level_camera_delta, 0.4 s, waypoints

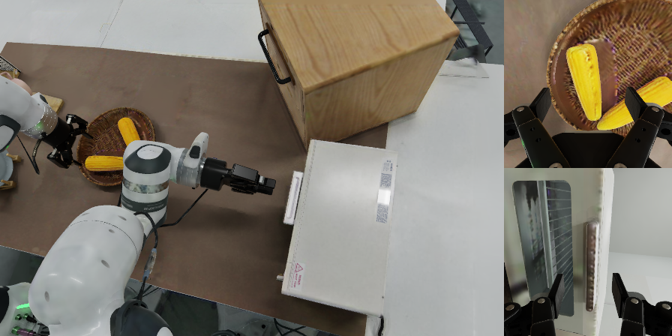R -88 738 237, 95 22 -22, 22 -97 -3, 52. L -661 807 405, 0 100 -2, 23 2 97, 87. Camera 925, -16 92 36, 98 18 0

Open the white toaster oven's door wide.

R508508484498500482501 L522521494502480500500
